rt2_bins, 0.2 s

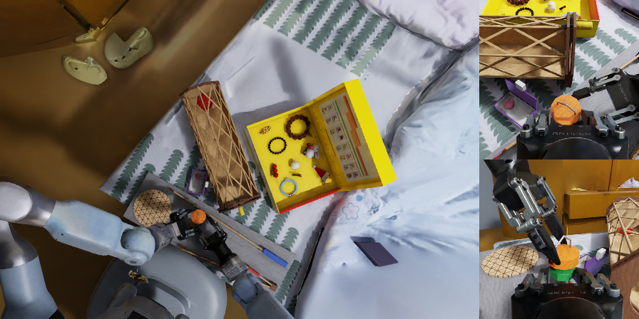R 386 16 98, 39 86 -34, 91 -41 0, 40. L 385 25 131, 39 -31 -87, -63 -77 -1, 49. Camera 570 -40 1460, 5 3 -100, 49 -87 0

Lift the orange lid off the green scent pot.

0 128 129 129 128 128 129 255 128 128 134 127 127 129 242
